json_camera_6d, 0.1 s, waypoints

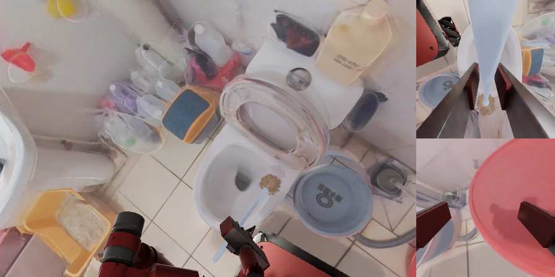R 875 604 960, 50 -63 59, 68 71 17, 92. L 100 301 867, -4 -9 99, -67 -73 -10, 20. Camera 1466, -23 -11 -97
{"right": {"position": [0.875, 0.604, 0.960], "rotation": [0.529, -0.321, -0.785, 0.684, 0.710, 0.171], "gripper": 0.092}, "left": {"position": [0.100, 0.301, 0.867], "rotation": [-0.738, 0.674, 0.034, -0.673, -0.733, -0.096], "gripper": 0.020}}

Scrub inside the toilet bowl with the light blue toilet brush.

{"right": {"position": [0.875, 0.604, 0.960], "rotation": [0.529, -0.320, -0.786, 0.684, 0.709, 0.171], "gripper": 0.092}, "left": {"position": [0.187, 0.360, 0.857], "rotation": [-0.830, 0.531, 0.173, -0.544, -0.838, -0.039], "gripper": 0.000}}
